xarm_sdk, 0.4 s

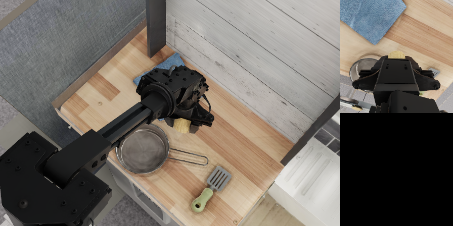R 310 31 65, -1 -1 -100, 41 -91 0, 33. Camera 96 -132 761, 28 25 -93, 67 -74 0
arm.set_servo_cartesian([309.8, 30.9, 65.2, 179.9, 0.4, 24.3])
arm.set_gripper_position(498)

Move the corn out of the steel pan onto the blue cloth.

arm.set_servo_cartesian([354.3, 18.7, 59.1, 180.5, 0.3, 35.6])
arm.set_gripper_position(392)
